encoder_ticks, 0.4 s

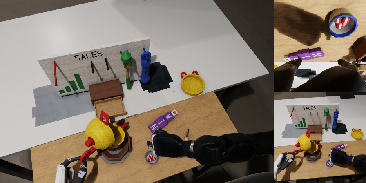R joints -48 -44 67 -34 -76 -9 35, 370 -68 73, 49 2 -87, -5 100 -1, 66, tips -31 69 171, -32 150 178, -32 98 117, -52 101 114, -69 103 109. L joints -27 65 -74 -46 -51 3 72, 348 191 137, 55 -81 -18, 81 57 -9, 7, tips -7 94 171, -7 128 182, 6 98 122, 25 101 123, 44 103 122. Camera 141 72 862, 48 -13 -87, -25 -97 0
1503,1547,2810,1659,1183,1944,2443,66,-31,69,171,-32,150,178,-32,98,117,-52,101,114,-69,103,109,1740,2788,1201,1530,1472,2084,2867,7,-7,94,171,-7,128,182,6,98,122,25,101,123,44,103,122

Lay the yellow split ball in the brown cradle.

1490,1542,2836,1658,1183,1970,2437,72,-31,69,171,-32,149,178,-32,98,117,-52,101,114,-69,103,109,1896,2704,1369,1497,1512,2207,2869,0,-7,94,171,-7,128,182,6,98,122,25,101,123,44,103,122
